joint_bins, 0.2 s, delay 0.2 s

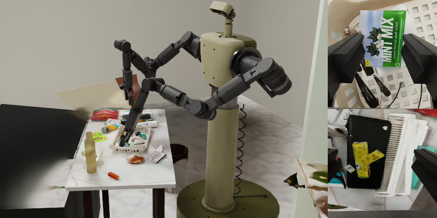R joints -51 59 87 -104 40 140 16, 393 -435 101, -3 -1 -100, -3 -100 1, 78. L joints -135 -115 152 -58 -20 79 -28, 529 -43 35, 29 -25 -92, -63 -78 1, 41. Camera 952 1674 853, -33 -88 -34, -94 35 0

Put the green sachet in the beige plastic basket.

127 130 127 126 133 125 122 255 128 128 129 127 129 129 127 176
